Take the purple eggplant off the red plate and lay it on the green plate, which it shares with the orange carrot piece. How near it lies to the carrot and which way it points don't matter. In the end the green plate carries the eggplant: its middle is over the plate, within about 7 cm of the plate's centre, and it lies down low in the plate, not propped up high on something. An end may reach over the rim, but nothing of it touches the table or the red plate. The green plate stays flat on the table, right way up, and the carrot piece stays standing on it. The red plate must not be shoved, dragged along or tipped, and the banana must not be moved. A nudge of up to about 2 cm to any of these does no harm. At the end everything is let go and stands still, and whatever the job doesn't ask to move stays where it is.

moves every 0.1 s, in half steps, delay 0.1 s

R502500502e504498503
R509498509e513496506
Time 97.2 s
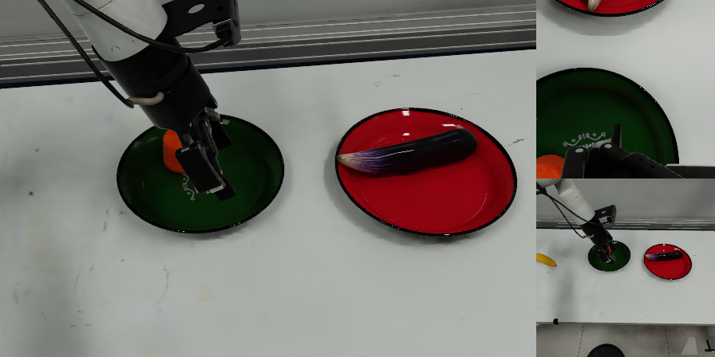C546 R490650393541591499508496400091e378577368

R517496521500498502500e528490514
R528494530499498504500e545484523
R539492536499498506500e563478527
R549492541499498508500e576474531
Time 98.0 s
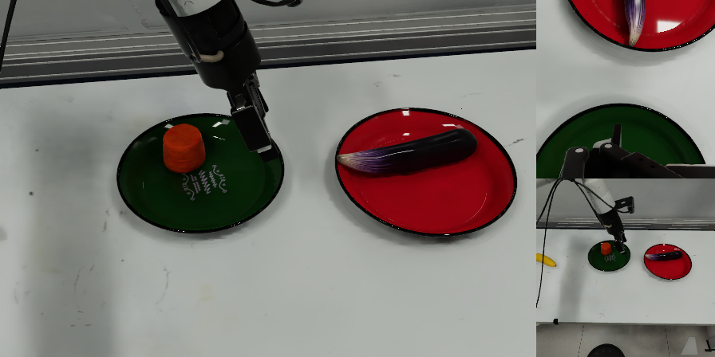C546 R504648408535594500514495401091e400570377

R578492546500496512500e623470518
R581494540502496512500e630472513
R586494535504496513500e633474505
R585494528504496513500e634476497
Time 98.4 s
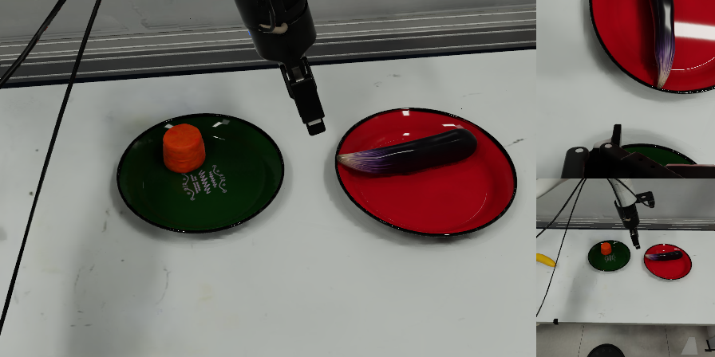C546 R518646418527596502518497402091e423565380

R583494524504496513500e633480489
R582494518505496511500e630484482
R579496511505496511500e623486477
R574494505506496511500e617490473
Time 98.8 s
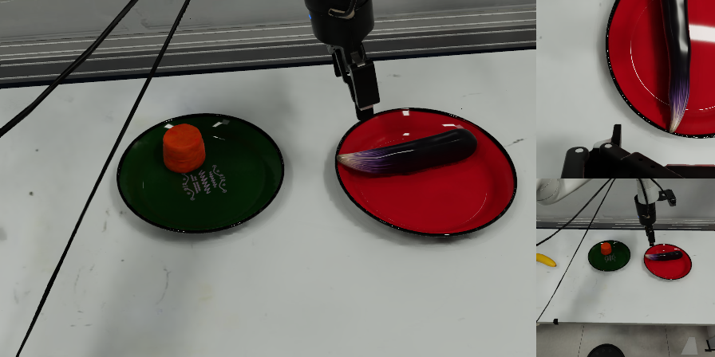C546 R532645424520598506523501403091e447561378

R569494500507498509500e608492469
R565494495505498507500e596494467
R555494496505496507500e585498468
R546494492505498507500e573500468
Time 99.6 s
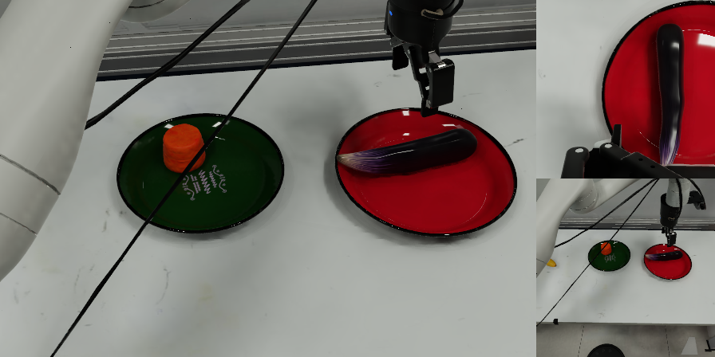C546 R551644424511599513527509404091e476560369

hold
hold
hold
hold
R506528499498498502485
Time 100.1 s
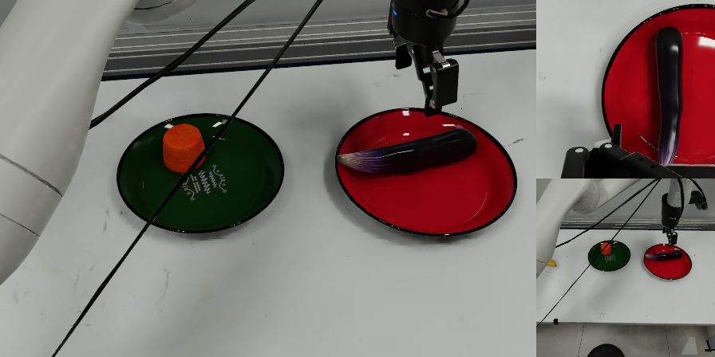C546 R551643424511599513527509404091e478561368

R512558498495494503485
R515566496493494505489
R513570494493496503500
R511570494495496503500
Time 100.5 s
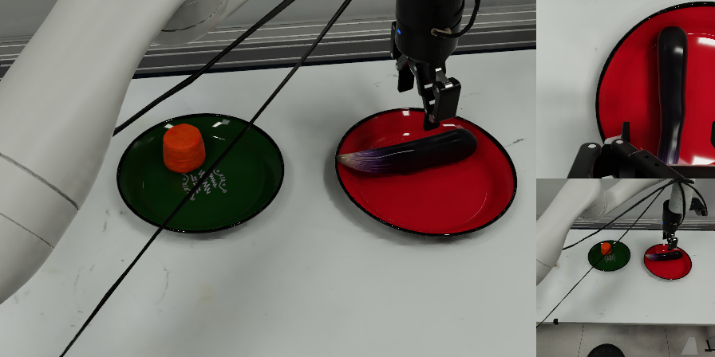C546 R553652425509599511530508405076e483566368

R507568495495496503500
R507558497
R505534497
R500528498
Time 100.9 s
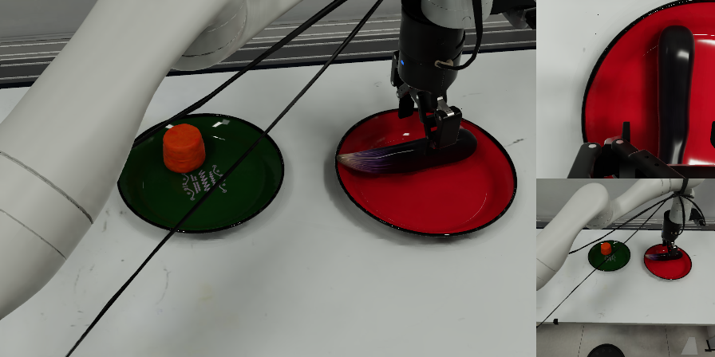C546 R555663424507599509532506406076e486572369

R500526500
R498528500
R498526500
R498520502
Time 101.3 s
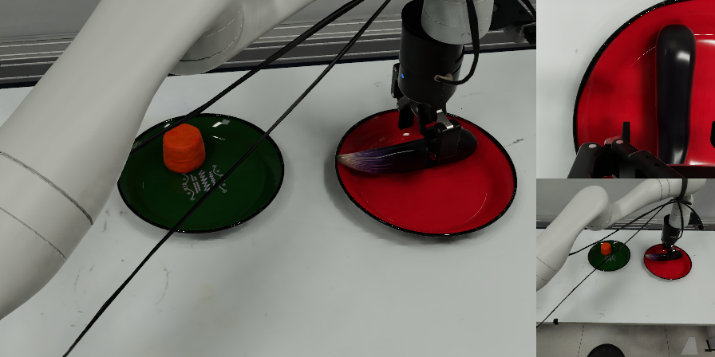C546 R555668424507599509532506406076e485574370

R496516501
R498514502
R498514502
R498514500
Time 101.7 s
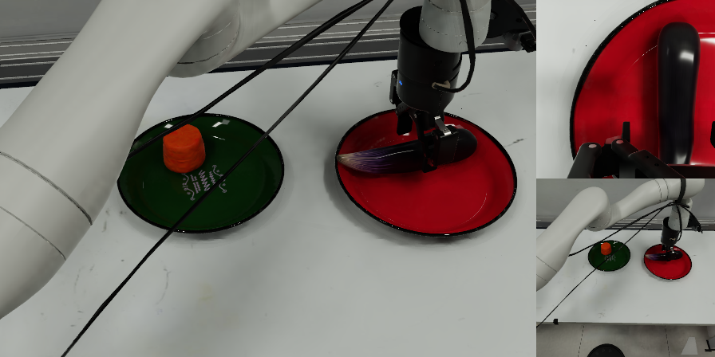C546 R555670424507599509532506406076e484575371

R498514500
R498510500
R498506502
hold
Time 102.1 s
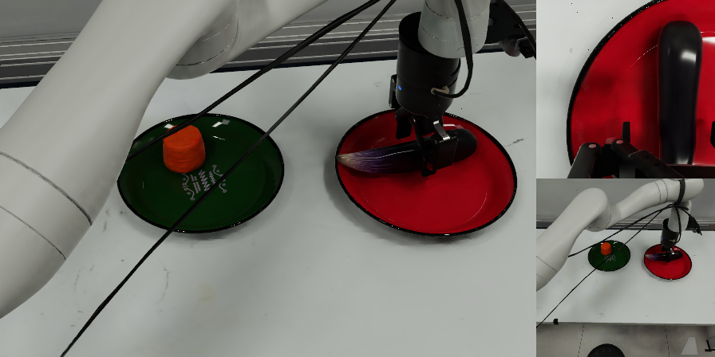C546 R555672424507599509532506406076e484576371

hold
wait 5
R500500500498500500460
R500500500498500500460
R500500498500500500460
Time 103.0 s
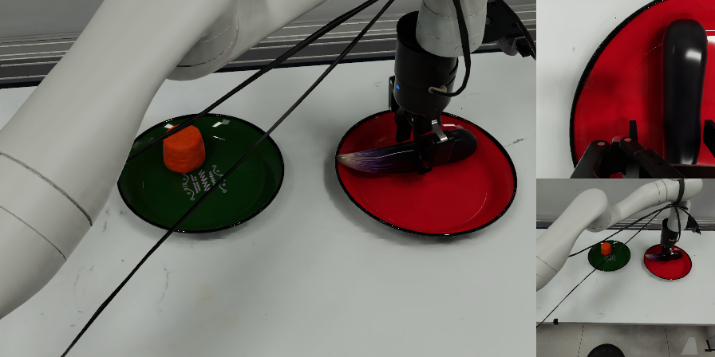C546 R554672424507599508532506406055e484576371

R503500494500500500460
R502498498500500500467
R500498502500500500470
R500500500500500500470
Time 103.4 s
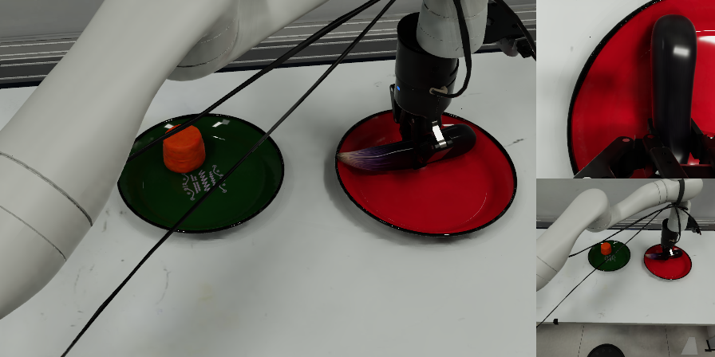C546 R555672424507599508533505406031e484576371

R500500498500500500471
hold
hold
hold
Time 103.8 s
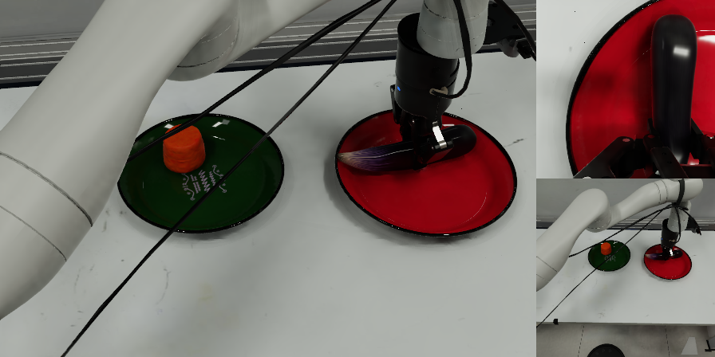C546 R555673424507599508532505406030e484576371

hold
R500476502
R500454502
R494426499502500498490
R491412495e479448493
R467412493
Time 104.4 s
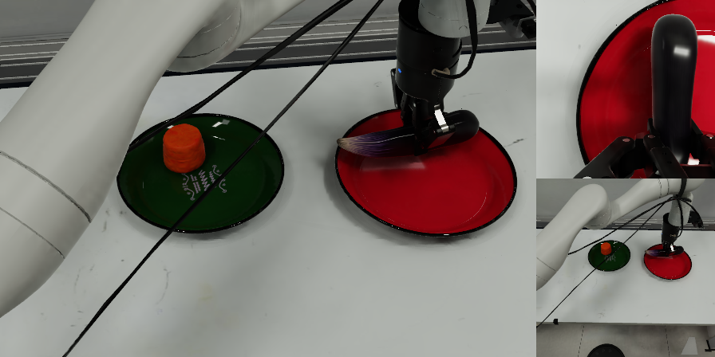C546 R554663423507599508532505405030e484572370

R448418495500498500490e451448503
R460450498
R483478506
hold
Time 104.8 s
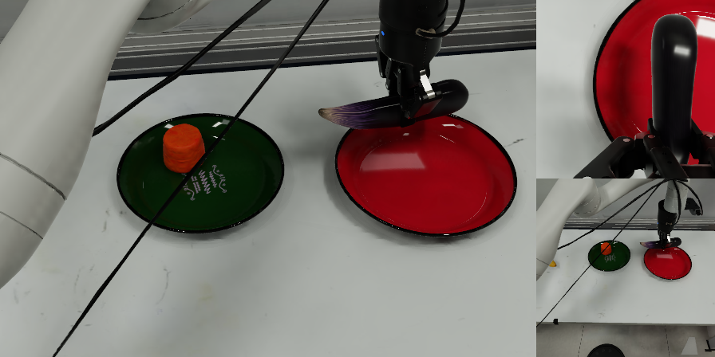C546 R547650422507599508533506406030e477564370

hold
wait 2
R498502500e502502500
R490502501e491500505
R475500502e478498511
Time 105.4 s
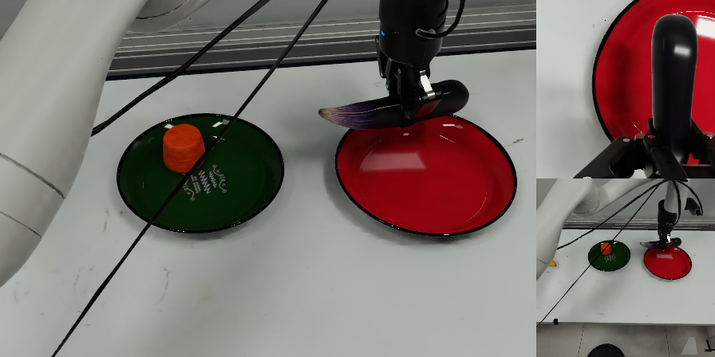C546 R547651422507599508533506406030e476563370

R459500504498498502490e463496515
R447498506e451494519
R437498505498496502490e434494523
R427498504e422494525
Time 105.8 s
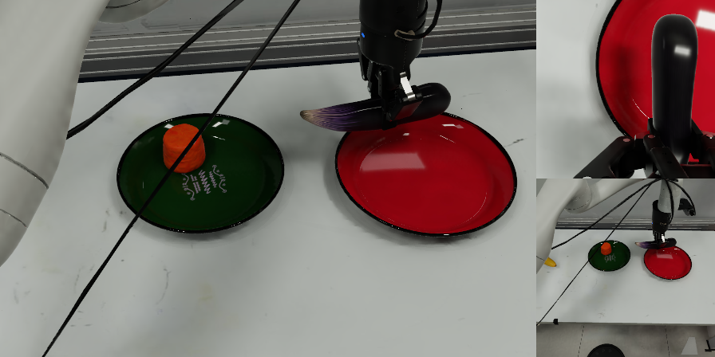C546 R539651421506600507533505406030e468563373

R417496502e409494525
R411496499498496500490e400494524
R405498498e396496519
R402500492500496500490e392500517
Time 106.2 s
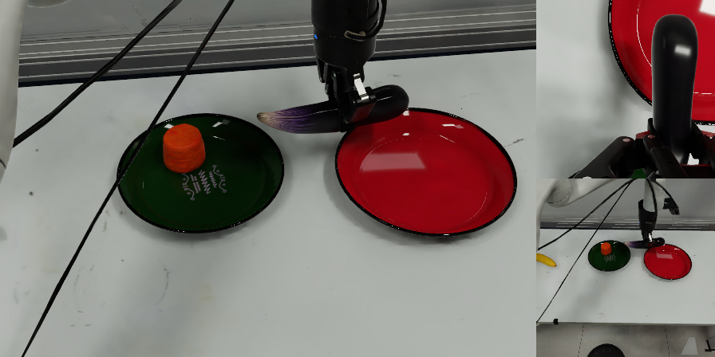C546 R524651420505600506534504406030e452562378

R401500488e389502512
R401500484500496498490e388504506
R404502482e391506502
R408504479502496498490e395508497
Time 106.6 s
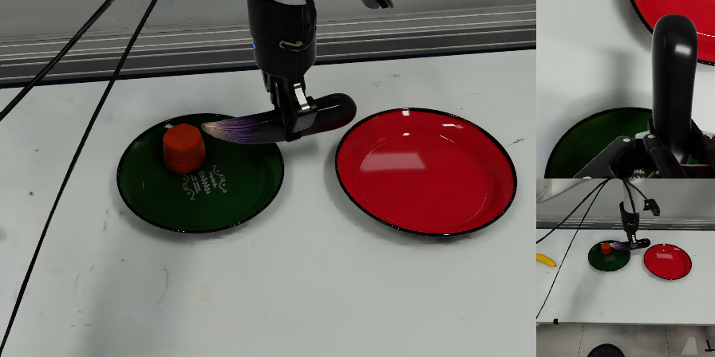C546 R506652416505600506536504407030e432562380

R414506477e402508494
R421506476502496498490e410510491
R428504479e419510488
R438504481e429510488
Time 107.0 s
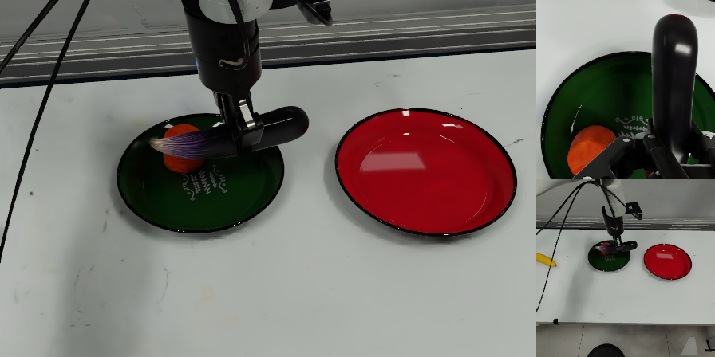C546 R490654411506600507538505408030e414564379

R450504483502498498490e443510490
R464504487e457508492
R479502493e473504494
R490500499e488500496
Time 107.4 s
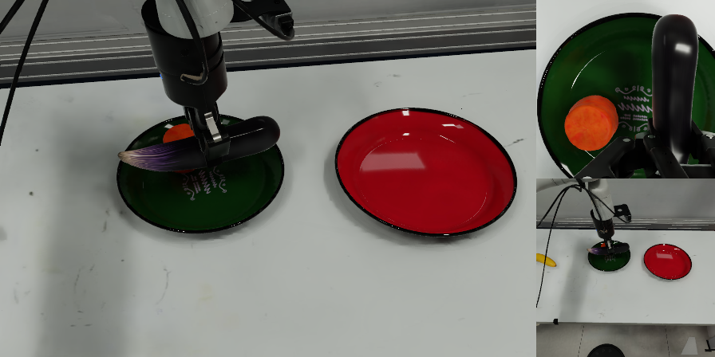C546 R482655407506599508539505408030e405566377

hold
hold
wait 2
R498526500
R498548500
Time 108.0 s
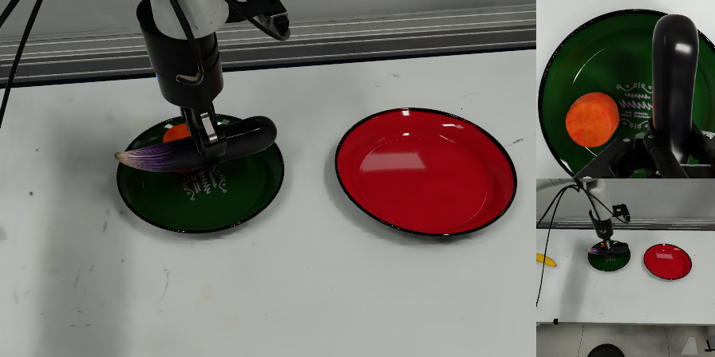C546 R481655407507599509539505408030e403566377

R496556497
R496544497
R498534500
R498530500
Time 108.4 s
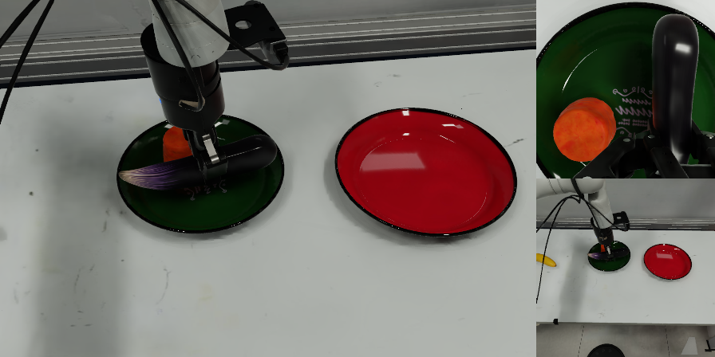C546 R481664407507599509539505408030e402570378

R498526500
R498522500
R498518500
R498516500
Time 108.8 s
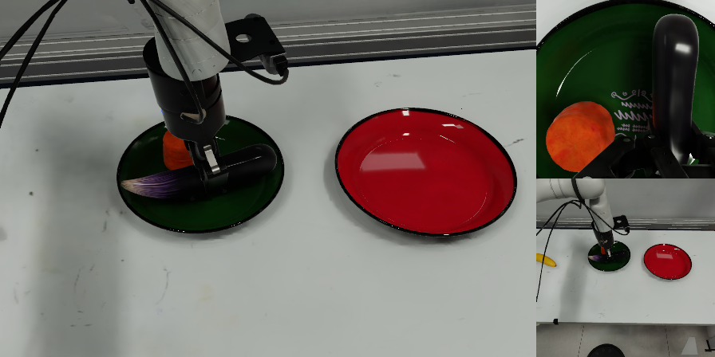C546 R481668407507599509539505408030e402572378

R498514500
R498512500
R498512500
R500512500
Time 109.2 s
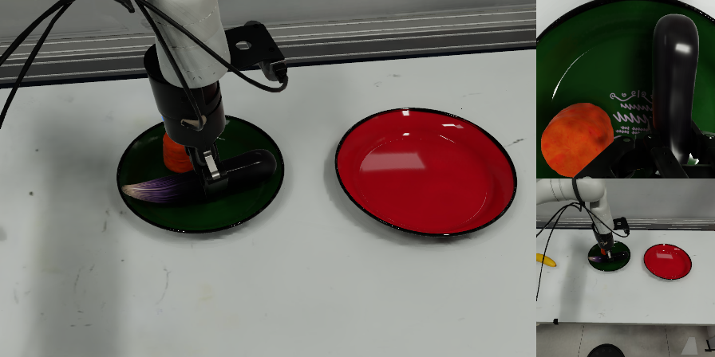C546 R481670407507599509539505408030e401573379

R500510500
R498506500
R498502500
hold
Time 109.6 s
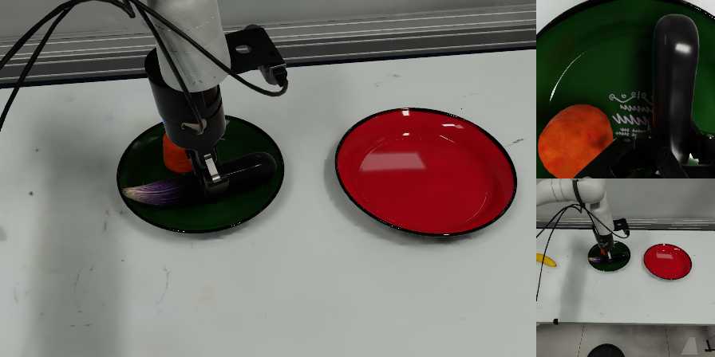C546 R481671407507599508539505408030e401574379

hold
R500502500500500500523
R500502500500500500523
R500502500500500500520
R500500500500500500505
hold
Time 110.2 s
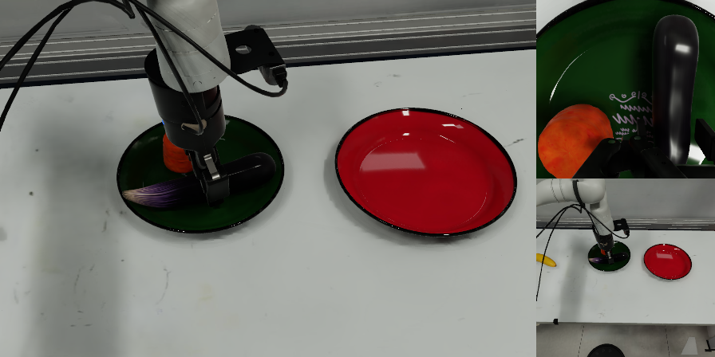C546 R481672407507599508539505408051e401574379

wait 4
R500474500
R500448500
R504410503
R506388503
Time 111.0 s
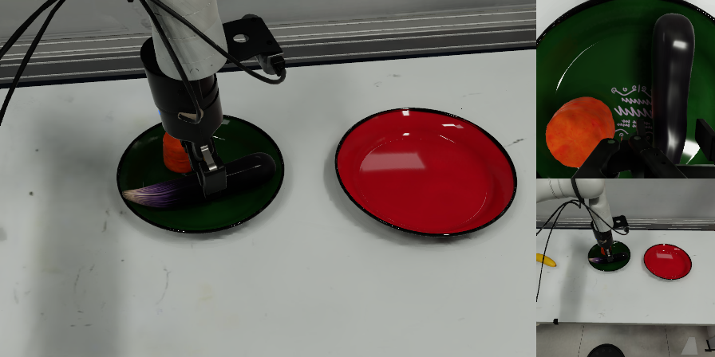C546 R480665407506600508539505408051e402571378

R506380503
R506384503
R506430501
R508472501
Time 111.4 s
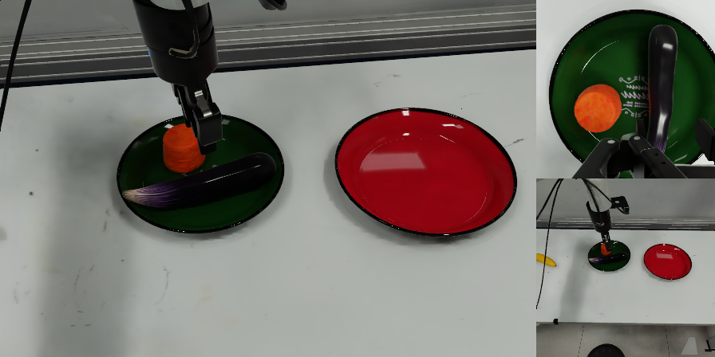C546 R480645407506599508539505408051e404562375

R504496499
hold
hold
hold
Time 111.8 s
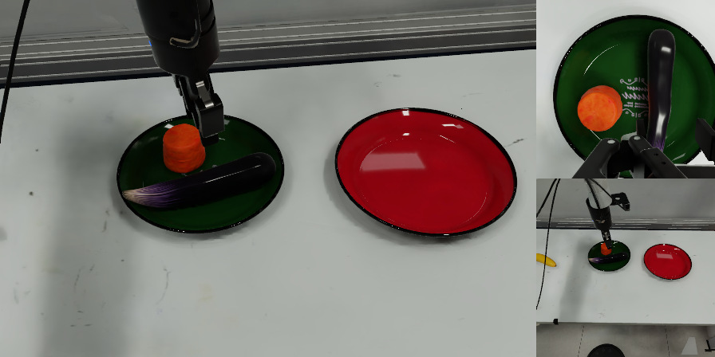C546 R481643407507599508539505408051e405560374

hold
hold
hold
hold
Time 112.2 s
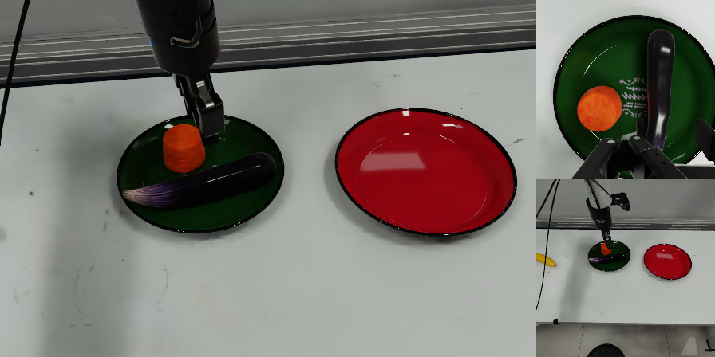C546 R481643407507599508539505408051e405560374

hold
hold
hold
hold
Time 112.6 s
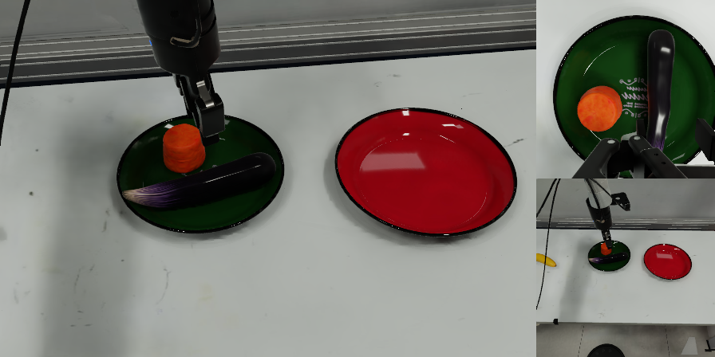C546 R481643407507599508539505408051e405560374

hold
hold
hold
hold
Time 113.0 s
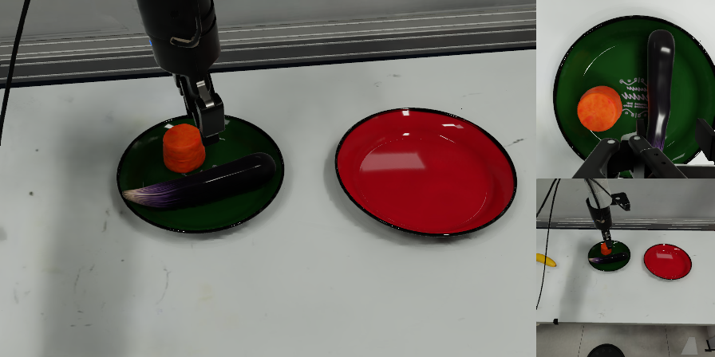C546 R481643407507599508539505408051e405560374

done
